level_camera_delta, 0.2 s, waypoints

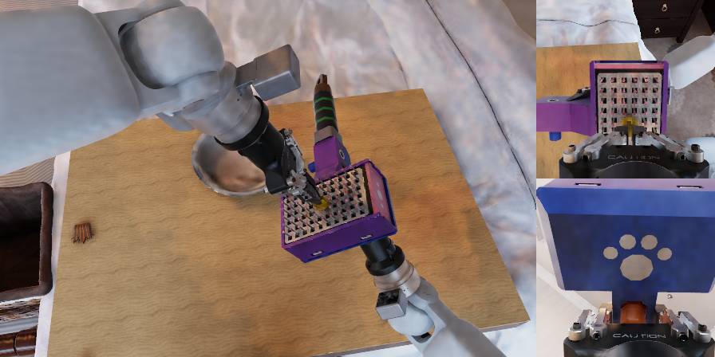R 107 585 375, -52 -64 56, 80 -60 6, 42. L 69 526 294, 54 84 -7, 1 -8 -100, 5. Camera 977, 0 85 53, 100 0 0

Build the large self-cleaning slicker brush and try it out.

R500500500500500500487 L503505499500500500495
